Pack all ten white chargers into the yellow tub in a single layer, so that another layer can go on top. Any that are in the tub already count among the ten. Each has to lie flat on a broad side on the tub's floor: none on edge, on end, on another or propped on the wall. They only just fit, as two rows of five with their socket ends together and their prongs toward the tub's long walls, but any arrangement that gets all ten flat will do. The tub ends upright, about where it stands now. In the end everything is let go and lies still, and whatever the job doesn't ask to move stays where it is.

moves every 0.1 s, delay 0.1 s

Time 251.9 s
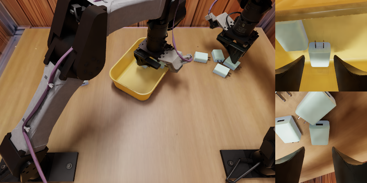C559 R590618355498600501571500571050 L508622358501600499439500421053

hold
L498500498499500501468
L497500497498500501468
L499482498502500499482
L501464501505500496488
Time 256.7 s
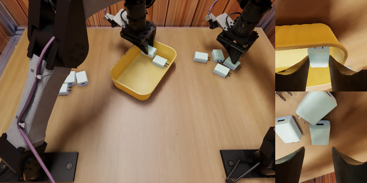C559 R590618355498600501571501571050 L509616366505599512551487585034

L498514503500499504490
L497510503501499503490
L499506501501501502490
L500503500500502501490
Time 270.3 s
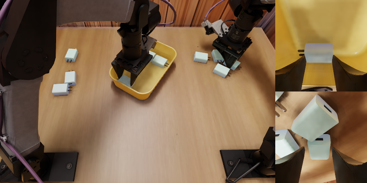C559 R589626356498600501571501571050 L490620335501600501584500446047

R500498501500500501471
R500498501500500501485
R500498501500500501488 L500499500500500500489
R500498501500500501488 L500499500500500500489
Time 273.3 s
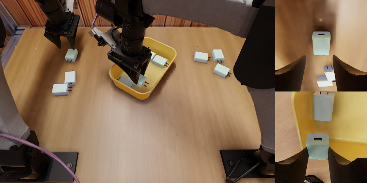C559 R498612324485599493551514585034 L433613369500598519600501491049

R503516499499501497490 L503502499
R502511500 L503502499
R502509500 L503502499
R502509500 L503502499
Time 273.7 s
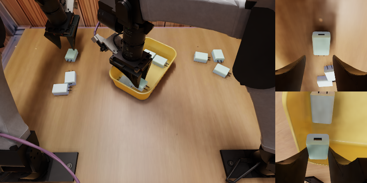C559 R498613324485599493552514585034 L433614369501598519600501491049

R502509500 L502501499
R502509500
R502509500
R502509500
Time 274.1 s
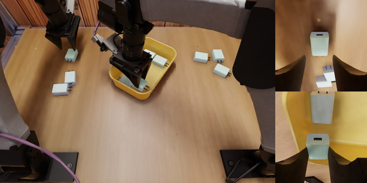C559 R498613324485599493552514585034 L434614368502598519600500491049

R502509500
R502506500
R501503500
hold
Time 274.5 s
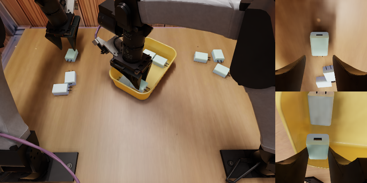C559 R499616324487599492552514584034 L434614368502598519600499491049

hold
R500505502501499500490 L505505502
R499510504501497499490 L509512502501499500500
R500515503499497498490 L509518501
R499518503499497497490 L507522498
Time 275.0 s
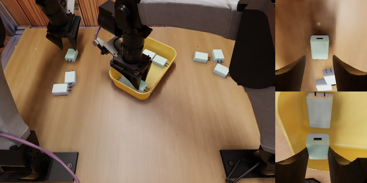C559 R499618324488599492552513584034 L434617369502598521600500491049

R498515503499497499490 L506518498
R498510503 L506516497
R498503503501499501490 L501511498
R499500501500501500490 L497508499498501500500
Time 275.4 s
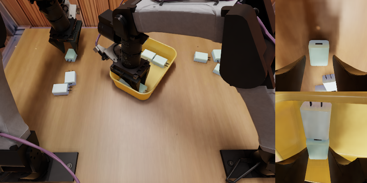C559 R498623324489599491552513585034 L434620369502598521600499492049

L497506499
L499506499
L500506499
L500506499
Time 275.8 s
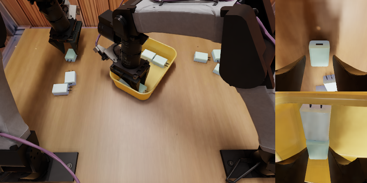C559 R498623324490599491552513584034 L434620369502598521600499491049

L500506499
R499498501 L501506499
R499498501 L501506499
R499498502 L500506499
R499498501 L500506499
R499498501 L501506499
R499498501 L501506499
R499498501 L500506499
R499498501 L500506499
R499498501 L503509498497499501500
R499498501 L505512497497498502500
R499498501 L505512498497498502500
R499498501 L503509498497498502500
R499498501 L501506499498500501500
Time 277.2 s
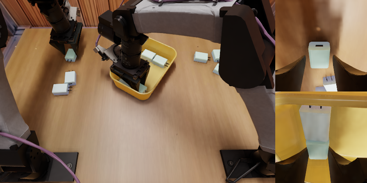C559 R498623324490599491552513584034 L434622369502598520600499491049

R499498501 L499505499
R499498501 L499504499
R499498501 L500504499
R499498501 L500504499
R499498501 L500504499
L500504499
L500504499
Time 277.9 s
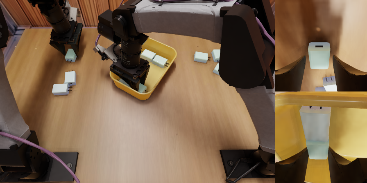C559 R498623325489599491552513584034 L434622369502598519600499491049

L500503500
hold
hold
hold
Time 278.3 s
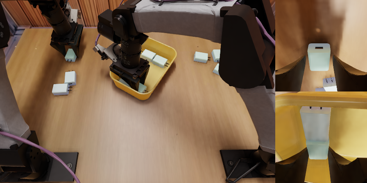C559 R498623325489599491552513584034 L434624368502598518600499491049

hold
R500500500500500500514 L499499501500500500472
R500500500500500500505 L499499501500500500472
L500499501500500500485
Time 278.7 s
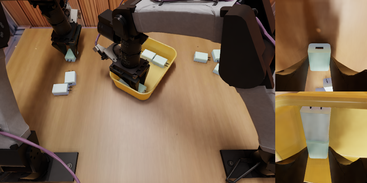C559 R498623325489599492552513584043 L434624368502598518600499491034

R500500500500500500495 L501499501500500500488
L501499501500500500488
L500499501500500500488
hold
R499491501
R497481503501500502500
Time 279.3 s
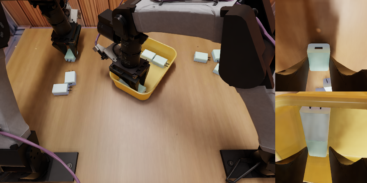C559 R498622325490599491552513584038 L434624368502598518600499491034

R503458509504500504500
R513438512505499506500
R534434512505499504512
R553433516506500503512
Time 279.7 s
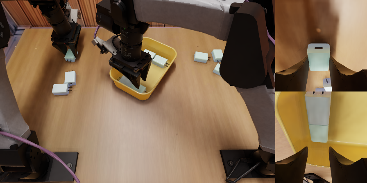C559 R502610325490599491552513584043 L434624368502598518600499491034

R569445519507500501507 L507468505504502500490
R577463519506499499500 L513438509508505500490
R581482520505498497500 L529422506509522501490
R582492522505497497500 L542415499509538502490
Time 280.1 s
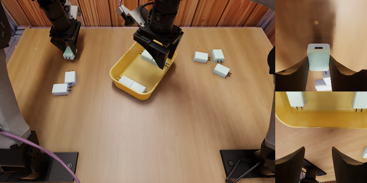C559 R524595333489599497556509582050 L436614368502599515599500486034

R583497521506496497500 L559426490508553503490
R582499522507496497500 L568441487508561502490
R582503520506495497500 L572469483504566502490
R581509520506495496500 L573490481500568501490
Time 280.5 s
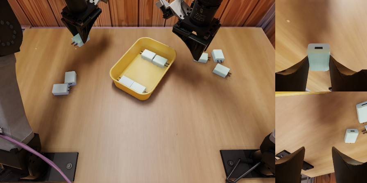C559 R551596341492600502559504581050 L458598363506599512574504433034

R575521517505494496500 L573495481500568499490
R569531515504494496500 L575497482500568497490
R549541508499494496500 L577498480501568496490
R532547502496494496500 L580497479502568494490
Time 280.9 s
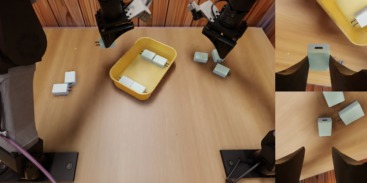C559 R574606349495600507560498580050 L482598357511599504511503401034

R512540496495495497500 L570517480501563493490
R501534489493496498500 L559538481500558493490
R500519490495498499500 L536548487499539495490
R500511493498498500500 L516550489496523498490
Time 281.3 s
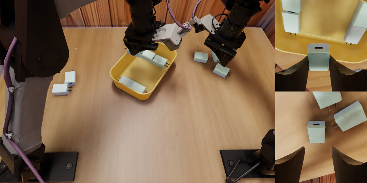C559 R576615348497600503558499582050 L503606351517599498453506412034

R501509494 L502535495496509498490
R501508493 L496521498497503498490
R501507494 L497510498498500497490
R501506494 L498505498498500497490
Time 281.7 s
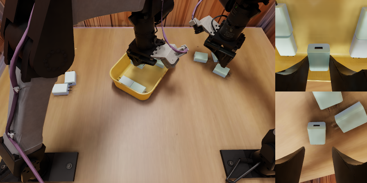C559 R576615348496600503558499582050 L503615351515599496447505415034

R501506494 L499502497498500497490
R501506494 L500501496498500497490
R501506494 L500501496498500497490
R501506494 L500501496498499497490
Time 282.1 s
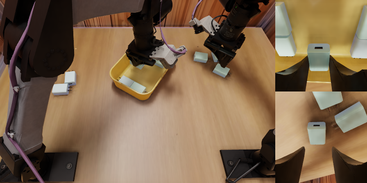C559 R576616348497600503558500582050 L502616351515599495447504416034

R501505496 L500501496498499497490
R500502498 L500501496498499497490
L500501496498499497490
L500500496498499497490
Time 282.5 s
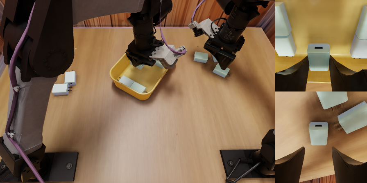C559 R576617347497600502557500582050 L502616351515599495447504416034

L501498497498499497490
L502496499
L502496499
L502496499
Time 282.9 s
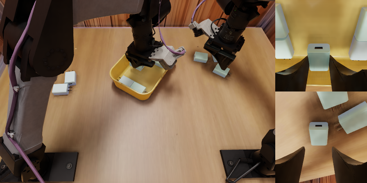C559 R576617347497600502556500583050 L502617350516598493447503415034

L501496499
L501495500
R500506500 L500501498498498499490
R500513501 L500507497496496500490
R500518499 L500512497496497500490
R500521499 L500516497496497501490
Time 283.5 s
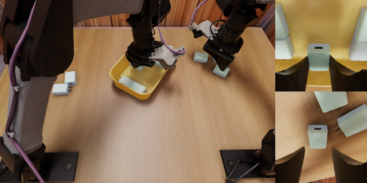C559 R576620348496600504556499583050 L502618350516598492448502415034

R500519498 L500514498496498501490
R500517497497500499500 L501512498497498500490
R500512497497500499500 L501508499498499500490
R500509497 L501505500499501499490
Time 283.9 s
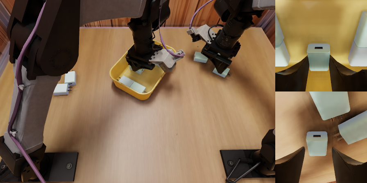C559 R576623348496600504556499583050 L502621350515598490448500415034

R500507498 L501504500
R501506498 L501504499
R501506498 L500504499
R500506498 L500504499
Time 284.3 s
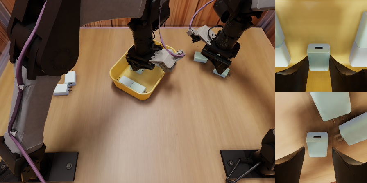C559 R576624348496600504556499583050 L502621350516598490448500415034

R500506498 L500504499
R501506498 L500504499
R500506498 L500504499
R500506498 L500504499
R500506498 L500504499
R501506498 L500503499
R501506498 L500502499
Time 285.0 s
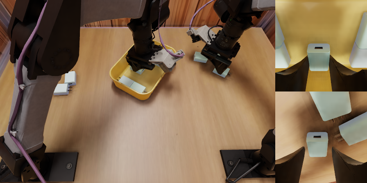C559 R576624348496600504556499583050 L502622350516598490447499415034

R500505499
R500504499
R500504499
R500504499
R500504499
R500503499
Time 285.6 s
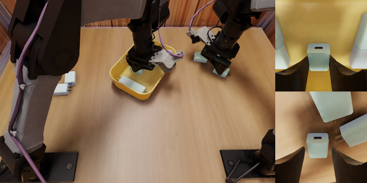C559 R576625347497600502556500583050 L502622350516598489447499415034

hold
hold
hold
R500500500500500500472 L500500500500500500516
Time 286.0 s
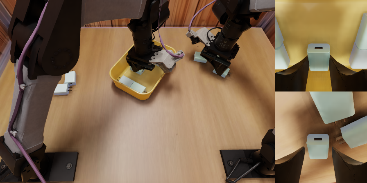C559 R576625347497600502556500583050 L502622350516598489447499415034

R500500500500500500472 L500500500500500500516
R500500500500500500484 L500500500500500500512
R500500500500500500488
R500500500500500500488
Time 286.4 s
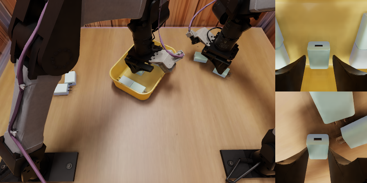C559 R576625347497600502556500583034 L502622350516598489447499415049

R500500500500500500488
L502491502
L504481505502500499500
L506464504502494500500
L507448502503488501500
L493437503502468503500
L477433504501450505500
